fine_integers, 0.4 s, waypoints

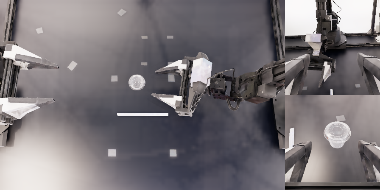R 77 -42 66, 17 93 -32, 98 -17 1, 60. L -3 171 307, -2 -100 0, -100 2 -1, 60. Camera -171 -6 814, 28 1 -96, 1 -100 -1
7734,-4175,6599,-15966,-13430,-11454,6020,-304,17116,30725,11862,-12272,11975,6020

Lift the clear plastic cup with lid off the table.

8829,-625,2141,-16089,-13355,-11530,6020,-302,17115,30744,11860,-12262,11977,6020
